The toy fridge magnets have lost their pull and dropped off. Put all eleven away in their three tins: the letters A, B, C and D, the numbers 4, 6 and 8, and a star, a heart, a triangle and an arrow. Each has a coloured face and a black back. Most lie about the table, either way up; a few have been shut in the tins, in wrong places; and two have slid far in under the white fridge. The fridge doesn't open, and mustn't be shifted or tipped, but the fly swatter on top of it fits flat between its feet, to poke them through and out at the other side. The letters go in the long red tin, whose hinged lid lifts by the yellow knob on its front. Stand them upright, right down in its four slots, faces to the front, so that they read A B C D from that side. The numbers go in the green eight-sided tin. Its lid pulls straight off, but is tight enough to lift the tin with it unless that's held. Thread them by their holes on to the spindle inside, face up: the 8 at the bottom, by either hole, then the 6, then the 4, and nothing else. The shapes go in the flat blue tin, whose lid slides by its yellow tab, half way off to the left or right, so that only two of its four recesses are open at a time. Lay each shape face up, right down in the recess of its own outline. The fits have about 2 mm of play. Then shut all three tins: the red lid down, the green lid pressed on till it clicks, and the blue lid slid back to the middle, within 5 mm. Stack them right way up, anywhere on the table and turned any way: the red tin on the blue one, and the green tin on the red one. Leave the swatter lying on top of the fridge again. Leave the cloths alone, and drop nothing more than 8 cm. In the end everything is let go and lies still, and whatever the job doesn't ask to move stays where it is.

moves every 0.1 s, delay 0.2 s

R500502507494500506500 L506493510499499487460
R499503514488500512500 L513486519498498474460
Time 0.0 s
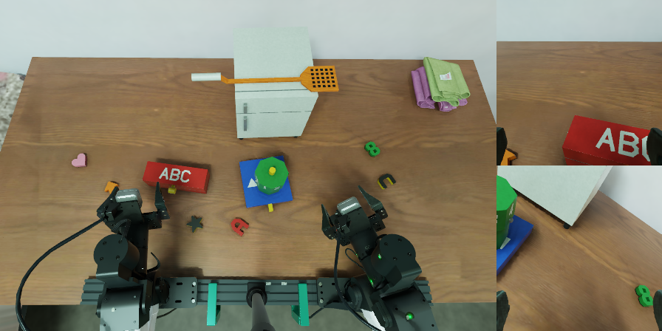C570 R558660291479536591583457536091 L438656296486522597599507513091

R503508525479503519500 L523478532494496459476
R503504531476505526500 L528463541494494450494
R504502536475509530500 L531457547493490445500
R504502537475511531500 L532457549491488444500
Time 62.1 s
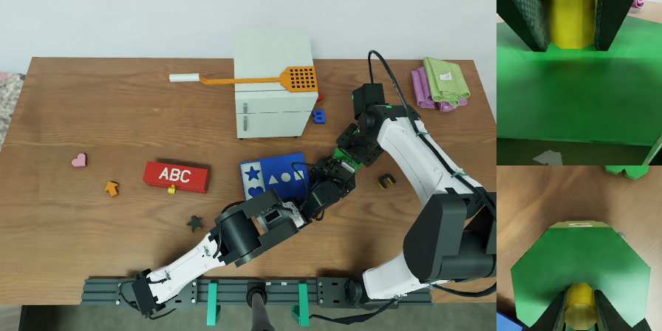C570 R575676324515598512571498429016 L575692323563523574576501435077

R506481504 L498504500
R508484506 L498504500
R511487506 L498504500
R511491505 L498504500
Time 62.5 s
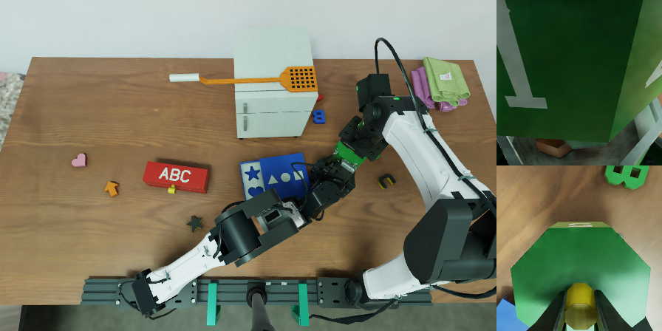C570 R576669326515598515570501429016 L575693323563523574576501435077

R509495504497498499490 L498504500
R506502501496498499490 L498504500
R504508499496498499490 L498504500
R503510497496498500490 L498504500
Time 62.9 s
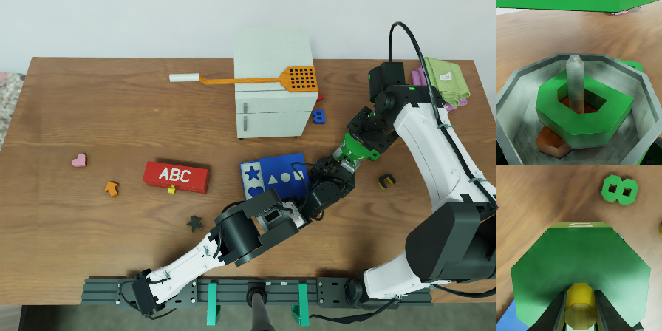C570 R578664329515597517570502429016 L575693323563523574576501435077

R503510496495499500490 L498504500
R503510496495499500490 L498504500
R502510496496499499490 L498504500
R502507497497499499490 L498504500
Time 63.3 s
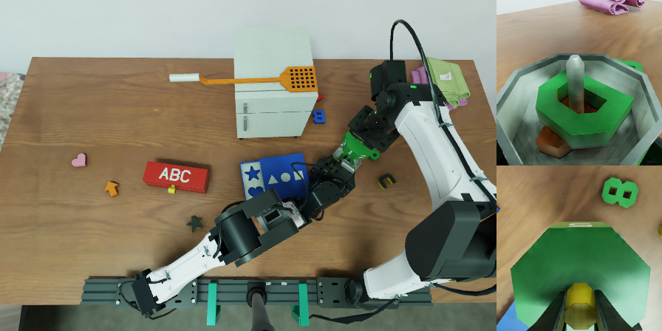C570 R579665328515598515570500429016 L575693323563523574576501435077

R501504497 L498504500
R501504498 L498504500
R501504498 L498504500
R501502498 L498504500
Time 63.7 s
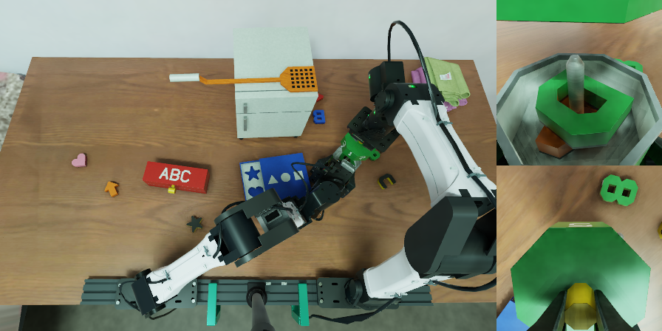C570 R579666328515598514571500430016 L575693323563523574576501435077

R501501498 L498504500
R501501498 L498504500
R501501498 L498504500
R501501498 L498504500
L498504500
L498504500
L498504500
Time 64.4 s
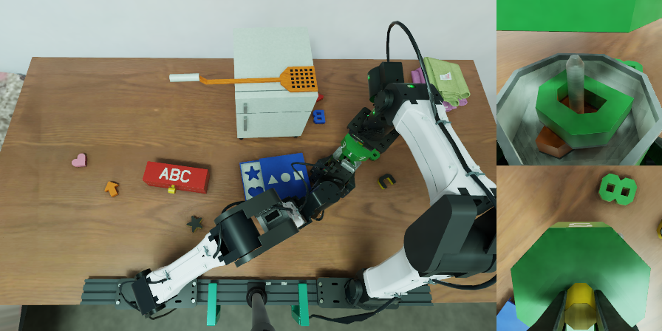C570 R579666328515598513571499430016 L575693323563523574576501435077

L498504500
L498504500
L498504500
L498504500
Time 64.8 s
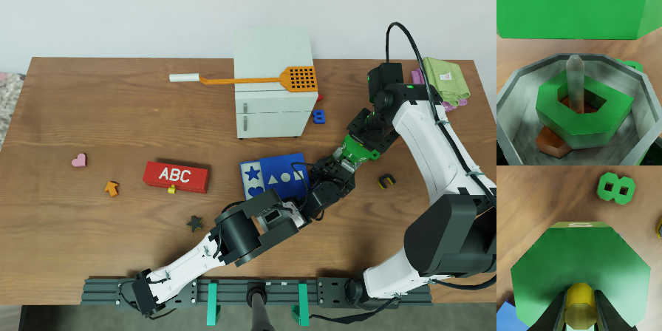C570 R579667327515598513571498430016 L575693323563523574576501435077

L498504500
R503495504 L498504500499499500514
R507491508 L498504500499499500514
R521486511501505500490 L497503499499499500510
R533483513503510500490 L497503499
R548495508503513501490 L495498495
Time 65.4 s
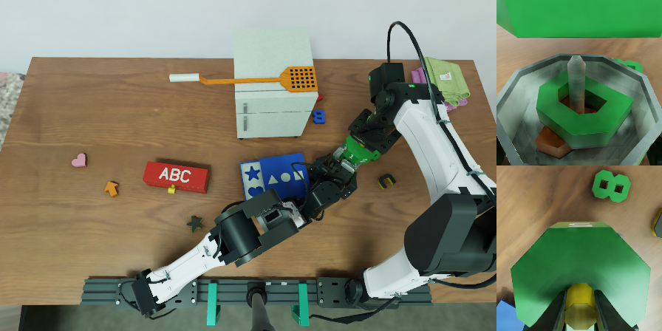C570 R583665328516598511568497427016 L575693323563523574576501435089

R557507502501514501490 L492493491
R562515500500513501490 L487485485495500502500
R562517504502512501490 L484474480493500503500
R561517504502511501490 L484455475486500507500
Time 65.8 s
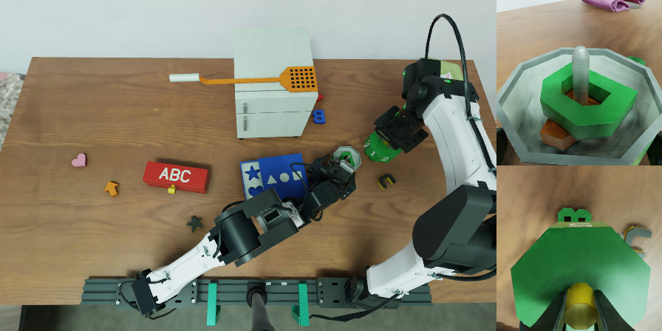C570 R603667326518598507554496416016 L570697321561531573576501435090

R561517503502511501490 L486442470479500511500
R562516505503512501490 L490437471481501510500
R563515506504512500490 L498435476487501504500
R556518506504513500490 L510443488495502497500
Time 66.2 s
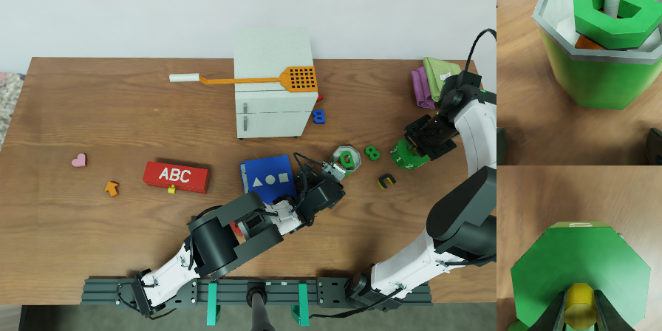C570 R625675324518598503539495408016 L558694312545566560577505437090

R548521505504514500490 L517449495501502491500
R528524506503509500490 L520454498505502489500
R512525508503504500490 L518456498505502491500
R503521509503502500490 L517456498506502491500
